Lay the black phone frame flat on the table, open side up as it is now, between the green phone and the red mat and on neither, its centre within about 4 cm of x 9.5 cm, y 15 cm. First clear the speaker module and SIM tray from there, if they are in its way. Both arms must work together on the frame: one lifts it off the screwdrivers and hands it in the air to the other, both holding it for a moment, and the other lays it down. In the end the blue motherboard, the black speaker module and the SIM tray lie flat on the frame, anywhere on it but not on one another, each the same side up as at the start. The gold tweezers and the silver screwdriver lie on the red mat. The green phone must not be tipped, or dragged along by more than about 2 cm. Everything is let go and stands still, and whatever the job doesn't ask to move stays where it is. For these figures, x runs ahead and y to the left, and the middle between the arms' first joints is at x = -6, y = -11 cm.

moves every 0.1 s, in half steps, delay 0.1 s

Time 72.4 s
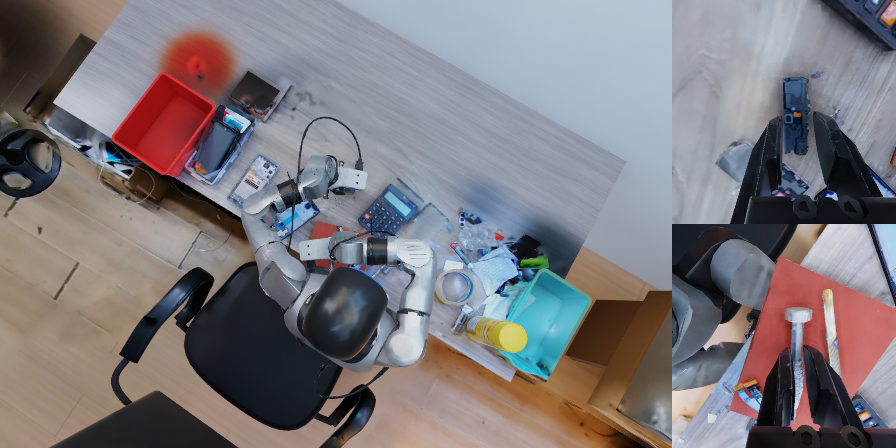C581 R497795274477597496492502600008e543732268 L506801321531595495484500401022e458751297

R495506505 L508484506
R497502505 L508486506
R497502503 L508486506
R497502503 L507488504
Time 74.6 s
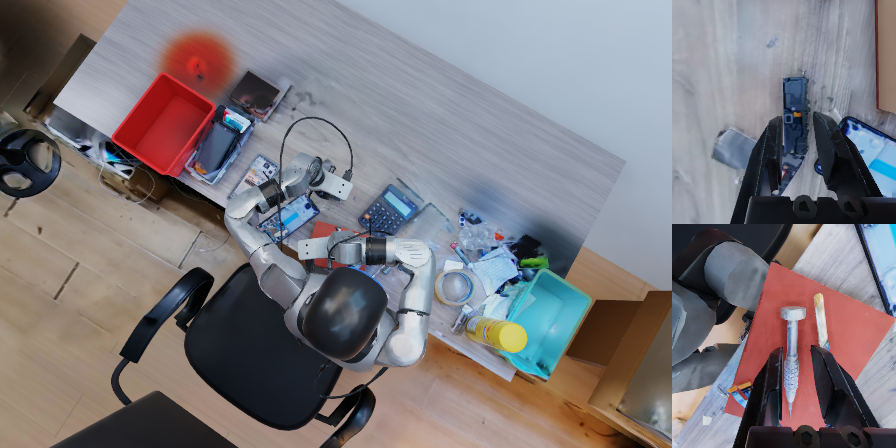C581 R496794275477597499492499600021e543731268 L497798317529595486454501411022e449746294

R514476496 L476502488500520500490
R520472497 L474502486498522501490
R519472495 L474502486498522501490
R514480496 L479504491498516501490
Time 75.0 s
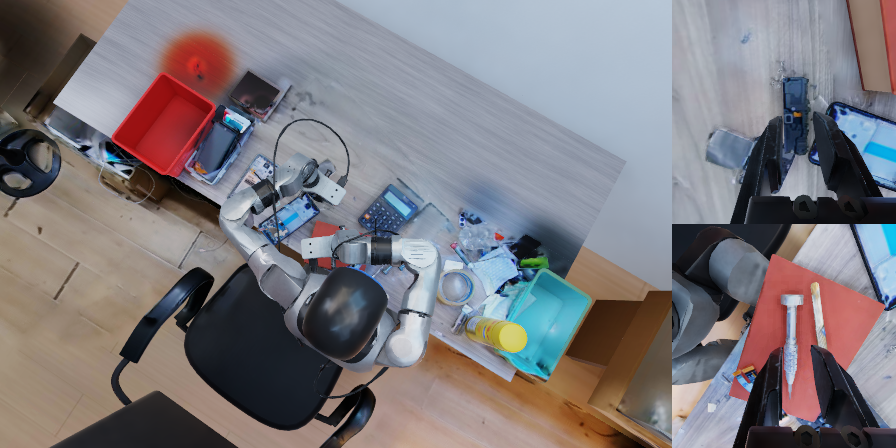C581 R499790276477597499493499600021e545729268 L493798315527594482443501418022e447744293

R517488495 L481504492500512500490
R524492496 L481504492500512500490
R531492498 L479504491500512500490
R530494496 L479504491498514501490
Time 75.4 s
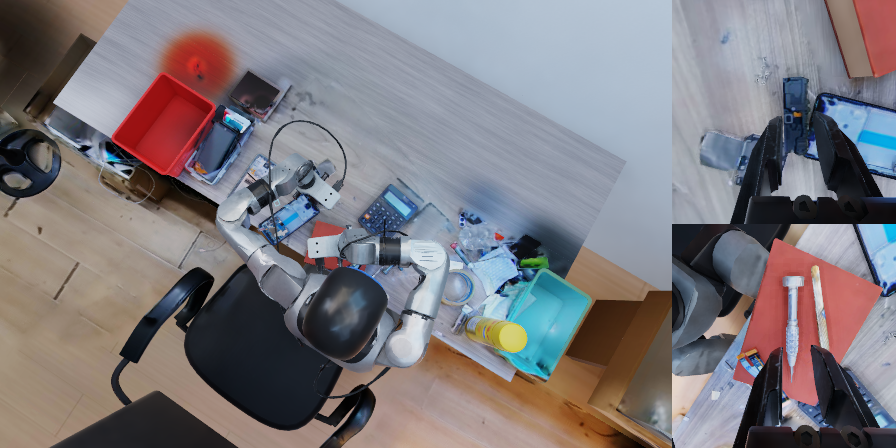C581 R504788275477597498493500600021e550726267 L490798313526594479435501424022e445743292

R531494498 L479504491499514502490
R531494500 L479502491499514502490e494484500
R525496500 L480504493501510502490e494484500
R523496500 L480508489498508501490
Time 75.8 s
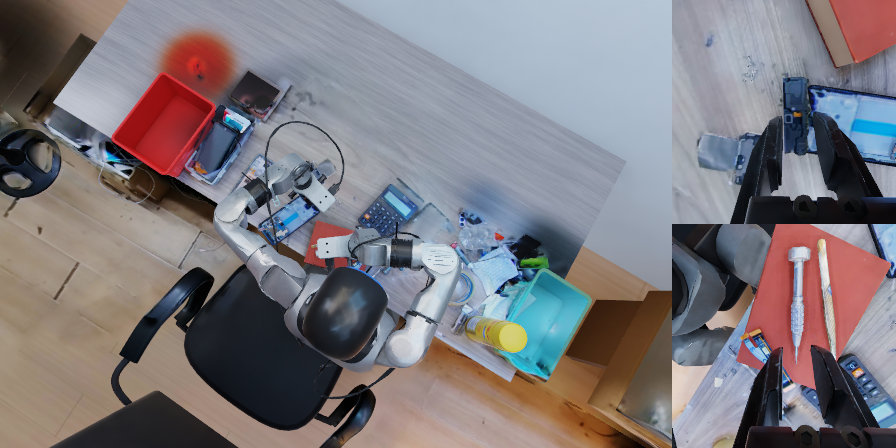C581 R509787275477597498493501600021e555725265 L488798313524595478429501430022e444742292

R523496502 L486510487496508499490
R526496504 L483510490496508501490
R523498502 L483510490497508503490
R521498501 L483510490497508503490
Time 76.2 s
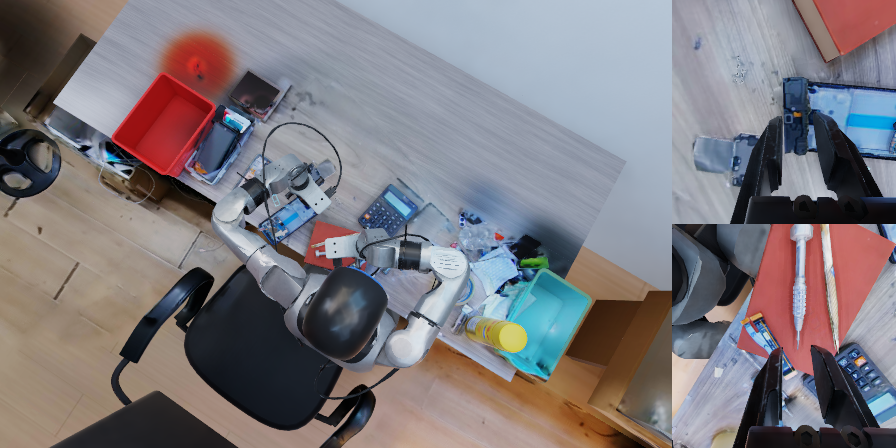C581 R513786275477597498493501600021e559723263 L486798311524594476425502434022e443740292

R521496501 L481510492499508504490
R519496501 L481510492499506504490
R517498502 L481510492499504504490
R513498503 L482508494499504502490
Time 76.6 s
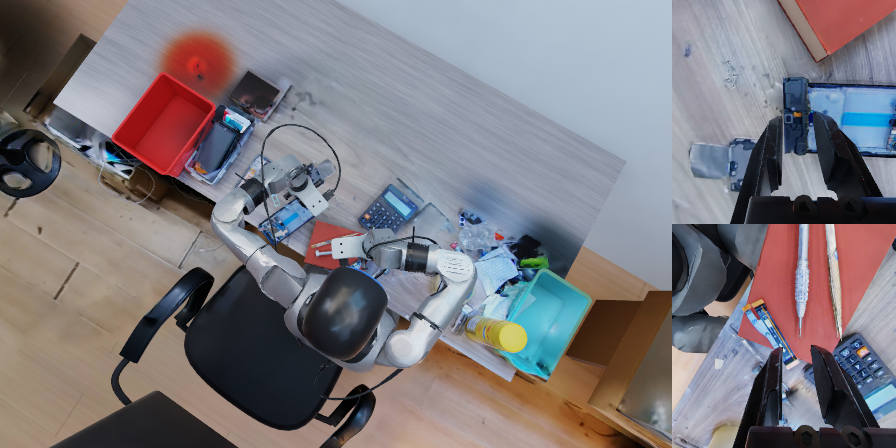C581 R516786274476597498493501600021e562722261 L485799310523594475422502438022e443740291

R513498503 L484508494
R513498503 L486508495499504502490
R511498503 L486508495
R511498503 L487512497
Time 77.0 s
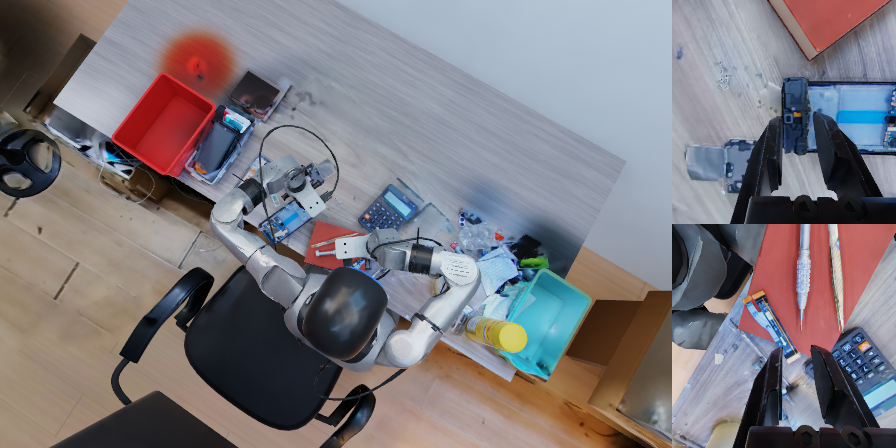C581 R518786274476597497493501600021e563721260 L484799310522594474420502440022e443740291

R511498503 L488514495497502505490
R513498503 L488516495
R513498503 L488516495e503496503
R513498503 L488514495499502502490e501496502
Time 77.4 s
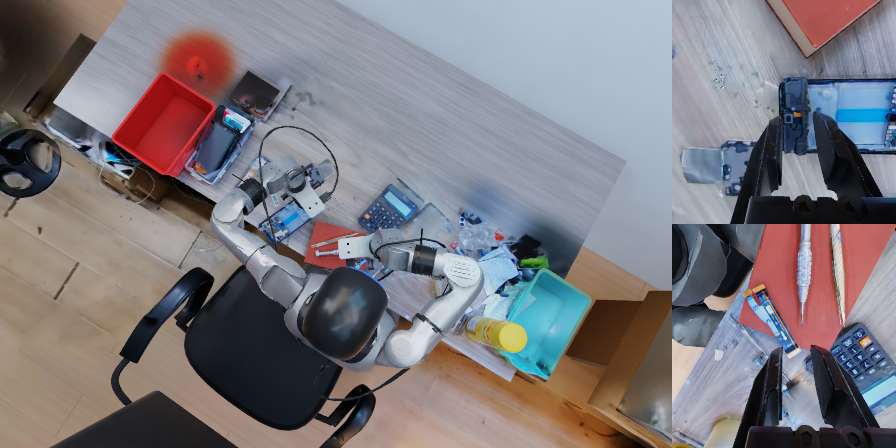C581 R520785274476597497493501600021e565720259 L483800310521594474419502442022e443740291

R511498503 L488516493
R511498503 L490516492
R513498503 L490516494
R511498503 L490514494497502503490
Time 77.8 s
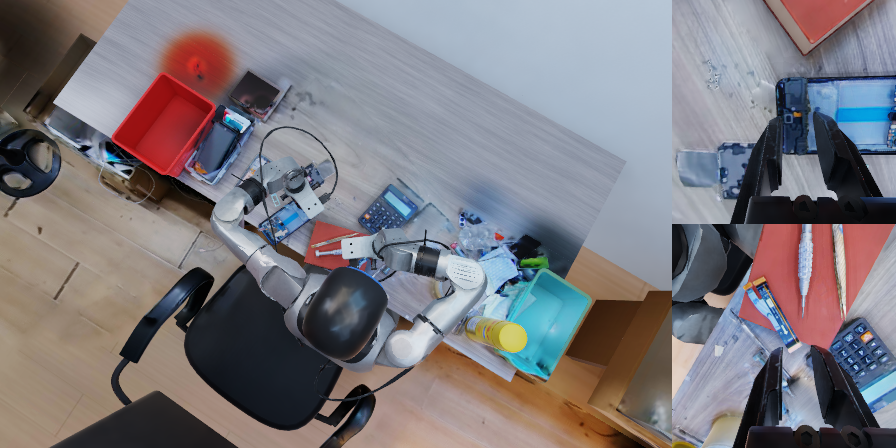C581 R522785274476597497493501600021e566720258 L483802310521594474418502442022e443740292

R505498503 L490512494
R503498503 L490510494
R503498503 L491508496
R503498503 L493506496
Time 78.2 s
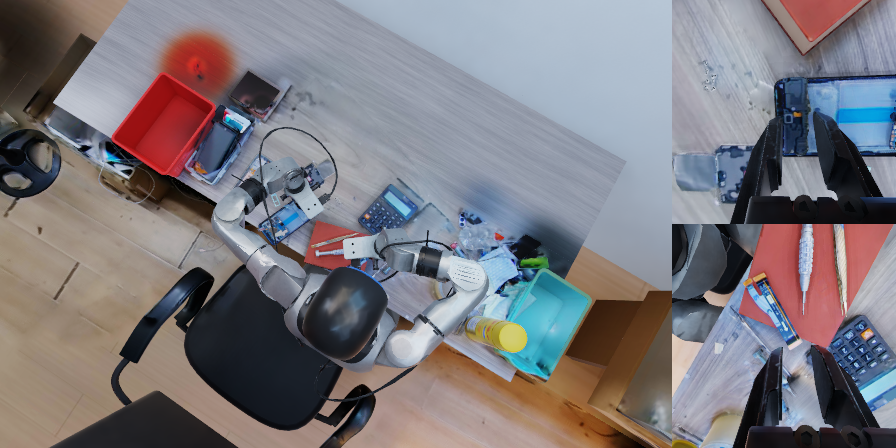C581 R523785274476597497493501600021e566720257 L482802309521594473418502443022e444741292

R503498503 L493506496
L495504497
L498502499
hold
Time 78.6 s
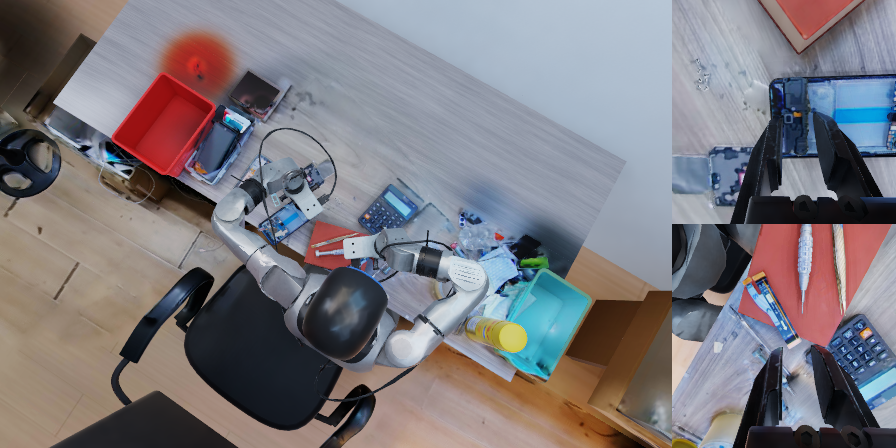C581 R523785274477597498492500600021e566719257 L482803309520594472418501443022e444741292

hold
hold
L500500500500500500514
L500500500500500500513
L500500500500500500509
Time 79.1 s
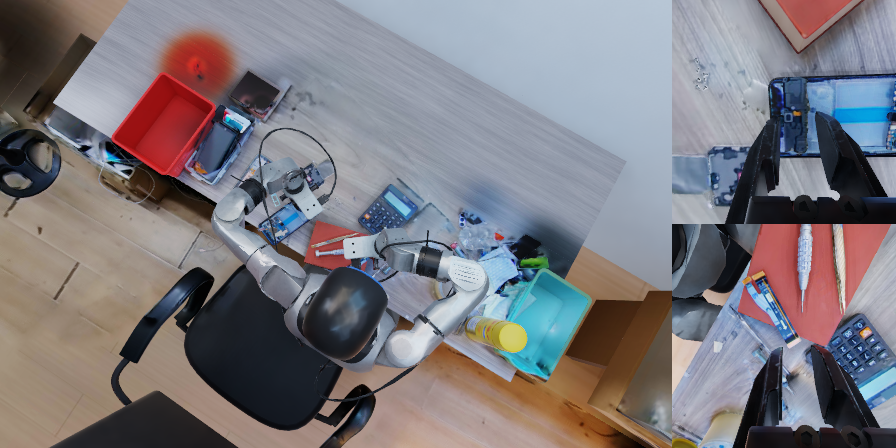C581 R523785274477597498493500600021e566719257 L481803309520594472418500443030e443741292

hold
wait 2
L496488501
L492478502502502501500
L494480502
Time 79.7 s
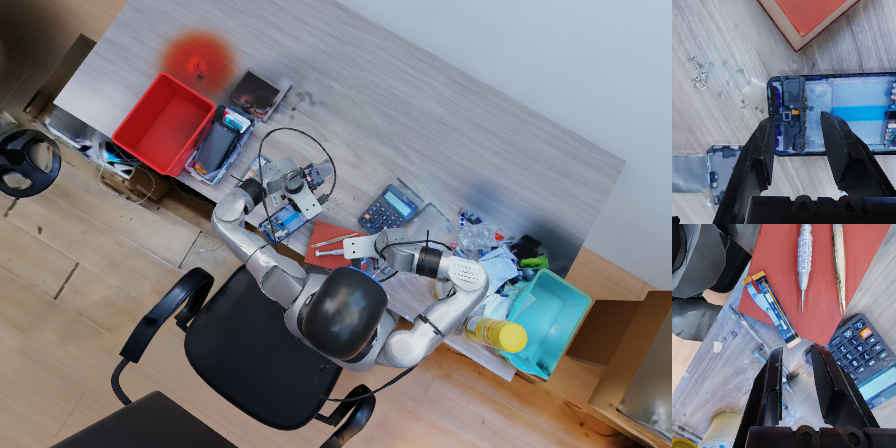C581 R523785275477597498493500600021e566719257 L481802309518594473418500443034e443740291

L493482504504502499500
L483484507504504499500
L475482509504506501500
L475482509504508501500
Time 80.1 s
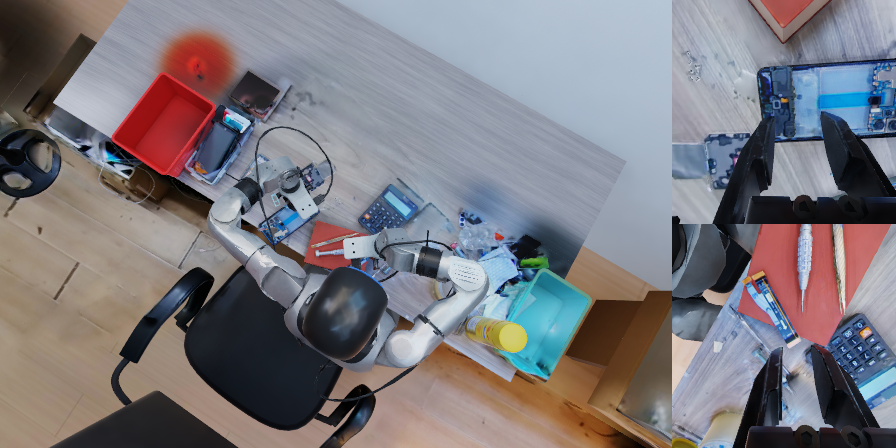C581 R523785275477597498493500600021e566719257 L478800310516595474416499446034e442737291

L473482509506506500500
L481486507504506501500
L480488510504506501500
L478492510506506500500
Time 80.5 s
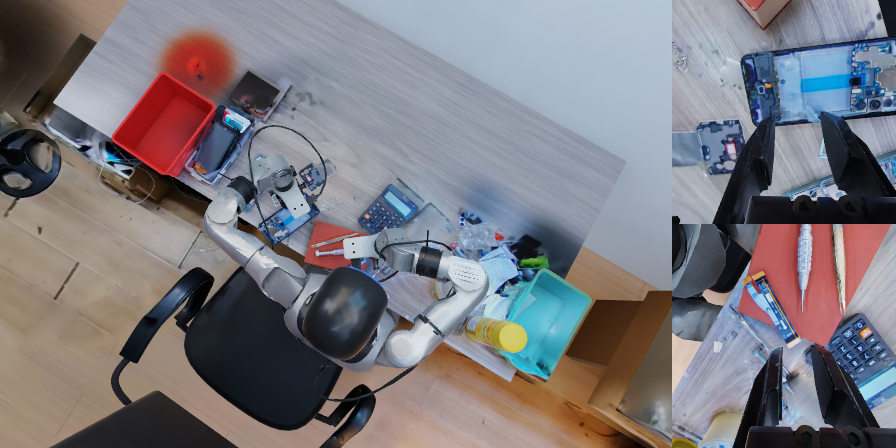C581 R523785275477597498493500600021e566719257 L473797311514596476413500451034e441734290

L472492512507506502500
L474492511507506502500
L478494510506506500500
L478494510506506500500
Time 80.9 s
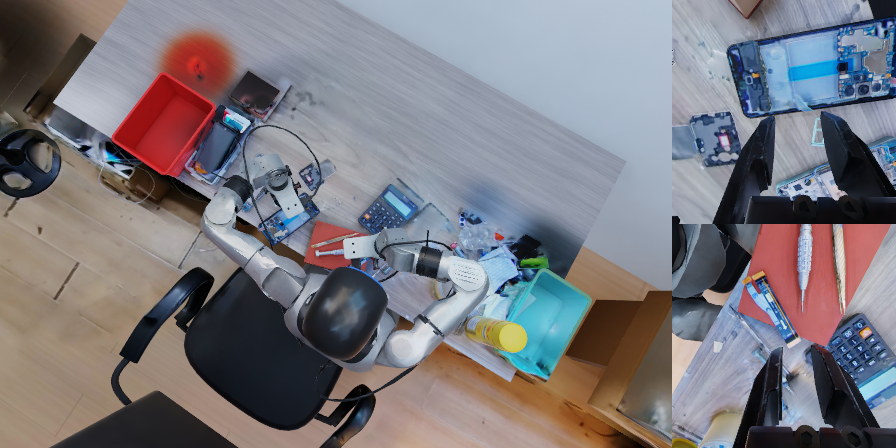C581 R523785275477597498493500600021e566719257 L469796311512597478411500454034e440733289

L480494510506504500500
L482494509505504503500
L484496508
L484496508505502503500
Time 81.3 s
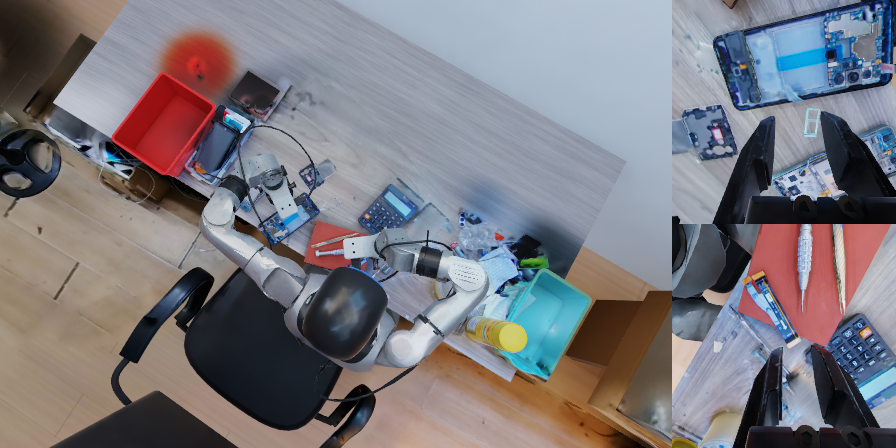C581 R523785275477597498493500600021e566719257 L466796312510597480410500457034e440732289

L486496508
L489496507504502501500
L489496507
L487496507504502501500
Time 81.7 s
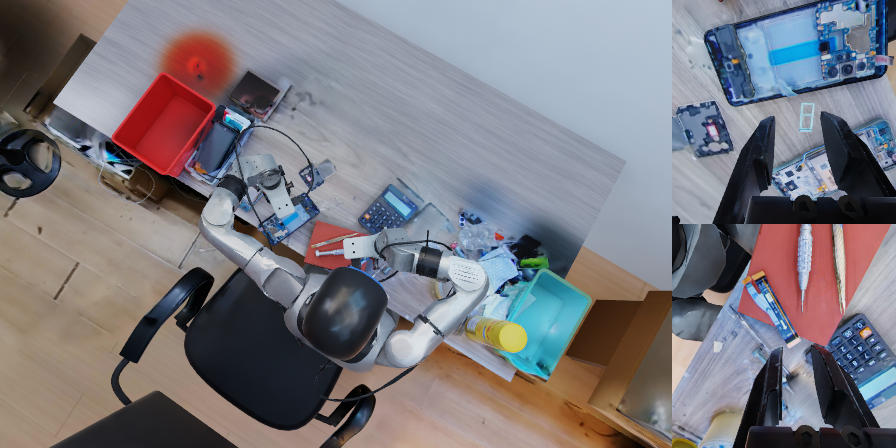C581 R523785275477597498493500600021e566719257 L464796313509598481409500459034e439731289

L486494508
L486494508504502501500
L486496508
L485496506504502501500
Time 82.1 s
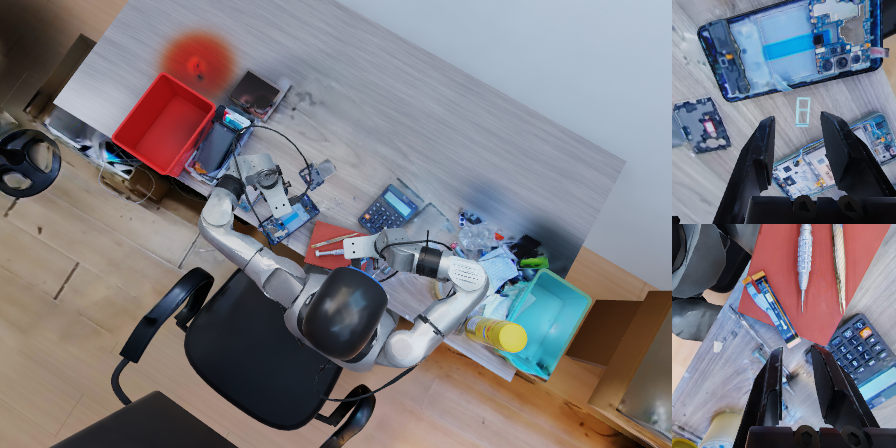C581 R523785275477597498493500600021e566719257 L463795313509598482408501460034e439731288

L485496506
L485496506505502503500
L486496508
L489496507
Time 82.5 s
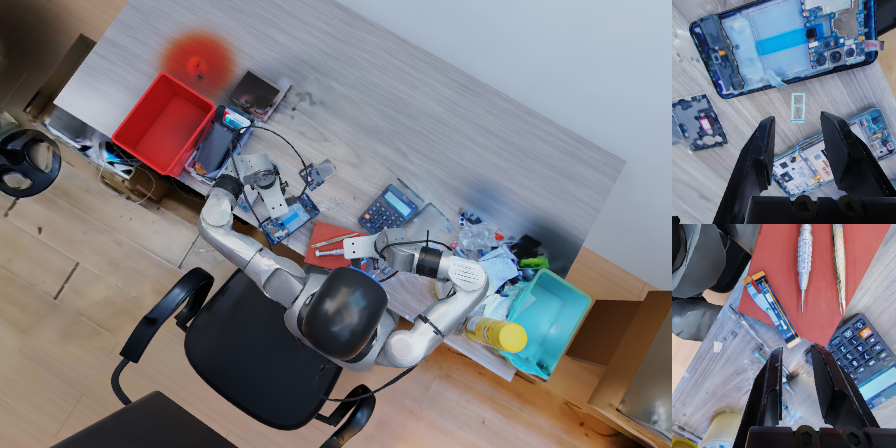C581 R523785275477597498493500600021e566719257 L461795314508598483408501462034e439730288

L493496504
L495496503
L497496503
L497498503
